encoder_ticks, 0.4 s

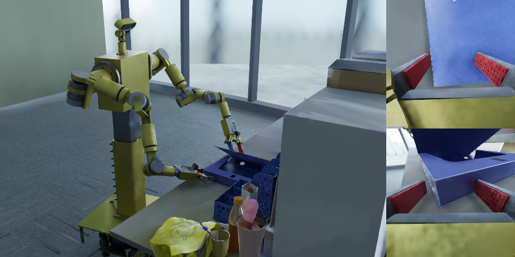R joints -19 93 57 54 -39 -80 33, 604 -187 24, 62 73 -30, 76 -65 0, 83. L joints -129 -100 137 -65 -21 57 -33, 679 36 67, 46 -47 -75, -34 -88 35, 82. Torso joints 188. Base. Camera 1226 -1898 941, -36 87 -34, 92 39 0
1833,3108,2692,2665,1603,1135,2428,83,580,913,3602,1313,1804,2701,1678,82,188,0,0,2048

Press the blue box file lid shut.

1833,3108,2692,2665,1603,1135,2428,83,570,917,3620,1328,1800,2695,1641,83,188,0,0,2048
